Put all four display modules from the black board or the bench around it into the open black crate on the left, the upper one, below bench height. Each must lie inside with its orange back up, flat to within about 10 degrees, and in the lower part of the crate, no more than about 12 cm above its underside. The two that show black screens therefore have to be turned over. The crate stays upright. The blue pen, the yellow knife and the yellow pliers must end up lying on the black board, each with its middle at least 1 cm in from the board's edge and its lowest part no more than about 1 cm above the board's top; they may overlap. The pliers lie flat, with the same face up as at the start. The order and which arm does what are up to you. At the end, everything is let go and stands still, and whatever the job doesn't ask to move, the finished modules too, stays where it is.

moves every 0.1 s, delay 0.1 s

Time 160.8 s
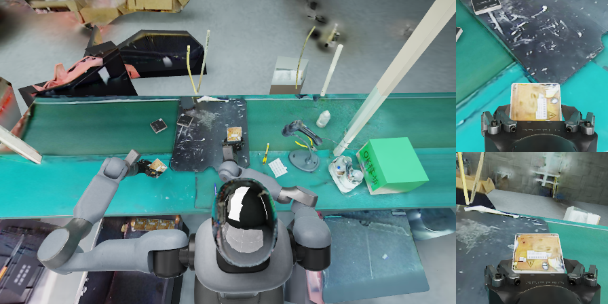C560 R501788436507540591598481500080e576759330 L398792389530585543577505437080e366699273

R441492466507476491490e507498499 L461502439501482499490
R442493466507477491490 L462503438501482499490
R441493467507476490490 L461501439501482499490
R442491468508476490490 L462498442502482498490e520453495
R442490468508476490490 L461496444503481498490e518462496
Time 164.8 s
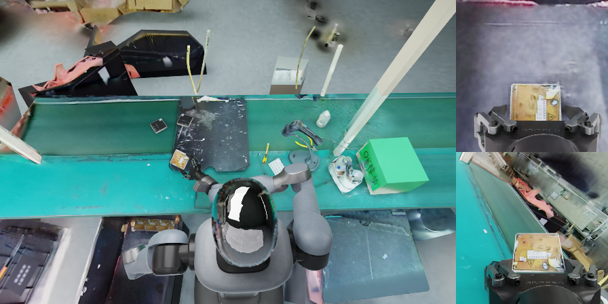C560 R435779397434525571546439564080e571739351 L364922294466594502506500600094e403764272

hold
L501501502
hold
L499500502
L498499503
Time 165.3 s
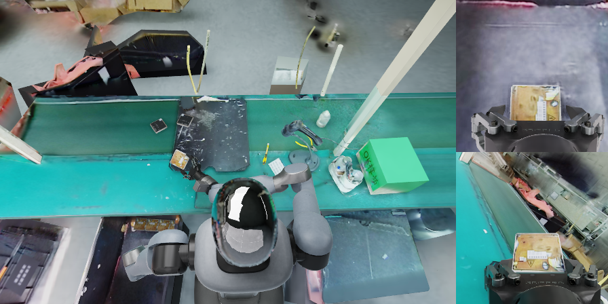C560 R435779397434525571546439564080e571739351 L364923293465594501505500600097e403764271

L498499503
L498499503
L498499503
L498499503
L498499503
L499499502
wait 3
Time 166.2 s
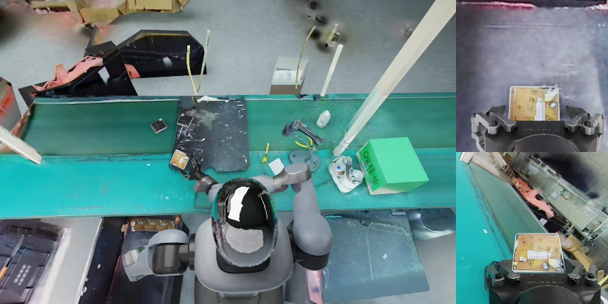C560 R435779397434525571546439564080e571739351 L363922294465594502505500600097e402763270

hold
L499486500
L499471500
L500459500
L509457502
L509447503e463454477
L506439501e464447477
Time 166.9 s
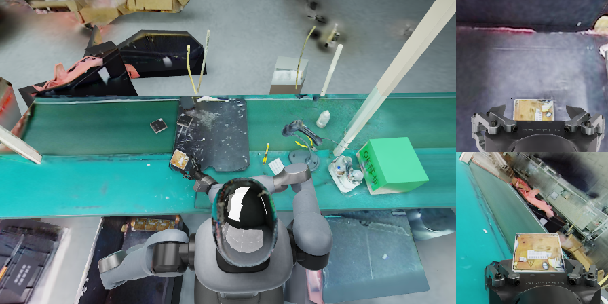C560 R435779397434525571546439564080e571739351 L360904294464593502505500600097e386747264

L504434502
L506434503500502498500
L507434505500505499500
L508434505500507501500e480439502
L509434508501509503500e484439509
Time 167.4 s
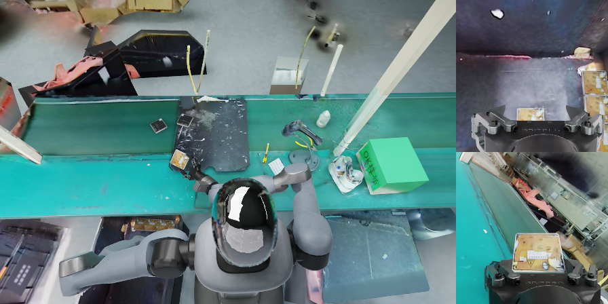C560 R435779397434525571546439564080e571739351 L357870296463593503508500600097e370717261

L510435508501511503500
L509434510502512503500
L508434510501512504500
L508436507500512505500
L508436507501512505500
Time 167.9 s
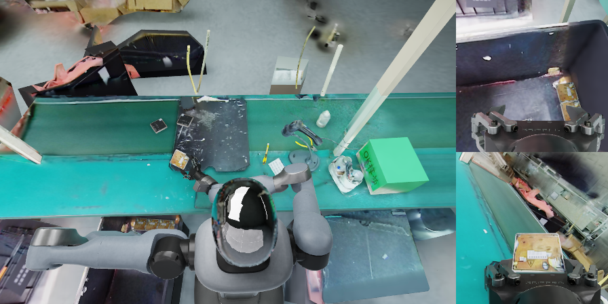C560 R435779397434525571546439564080e571739351 L357835303456589514527498596097e366682276

L507435508501512504500
L507435510501512504500e525436514
L511437516502511503500e527439500
L517439521504510502500
L527448532506509499506
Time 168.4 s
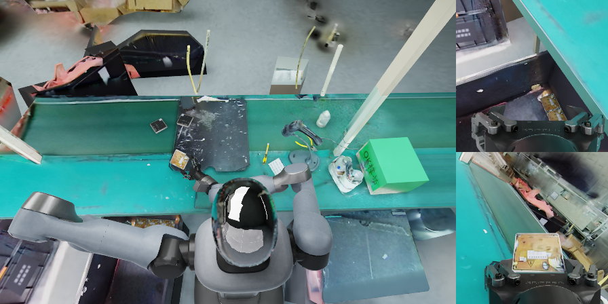C560 R435779397434525571546439564080e571739351 L360801310453584527547498588097e377651288

L536458536506507496506e524459475
L543470544507505493505e511477463
L545478548508503491500
L547484551508503490500
L547486551508503490500e484517470
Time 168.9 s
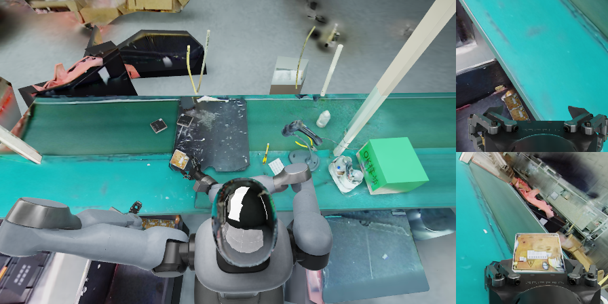C560 R435779397434525571546439564080e571739351 L378784332464584541554482582102e385636279

L549487551508503490500e476530468
L549486553509502490500
L548486552509503490500
L547487551508503490500e472553492
L545487551508502490500e470568493
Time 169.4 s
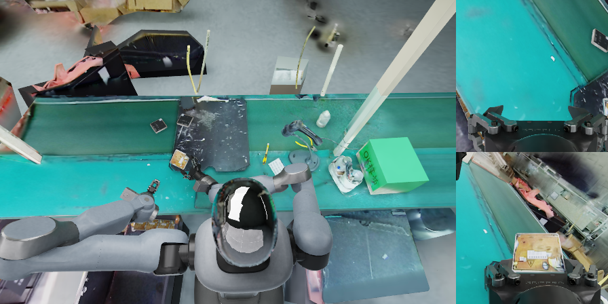C560 R435779397434525571546439564080e571739351 L402778357481582554553462576102e376652270

L546485554509502490500
L544485551509502490500
L543488549508501490500
L537491542506501492500e500616506
L531492536505500492500
